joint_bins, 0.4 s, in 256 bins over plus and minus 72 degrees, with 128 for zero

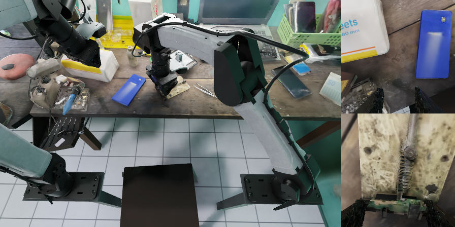R joints 45 147 134 -76 0 97, 352 40 26, 0 1 -100, -80 -61 -1, 60. L joints -6 93 78 -58 6 17, 354 255 151, 27 -13 -95, -42 -91 0, 32. Camera -82 0 567, 51 1 -86, 1 -100 0

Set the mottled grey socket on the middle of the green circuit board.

128 128 131 124 128 128 170 128 128 128 128 128 128 86
